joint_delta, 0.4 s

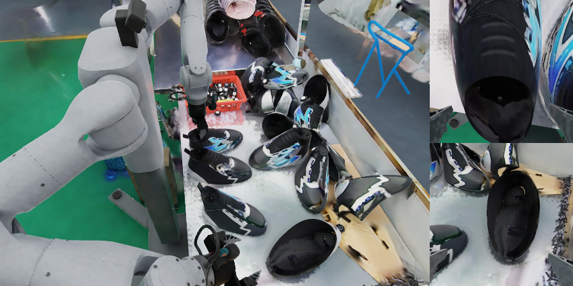R joints 6 49 -34 -119 51 6 33, 253 -407 204, 77 29 -58, 35 -94 0, 82. L joints 167 43 -132 -138 -165 -11 56, 186 129 118, -3 -2 -100, 19 -98 1, 83. Camera 141 -603 850, 11 66 -74, 99 -16 0

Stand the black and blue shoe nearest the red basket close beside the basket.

L511526520520506489477500
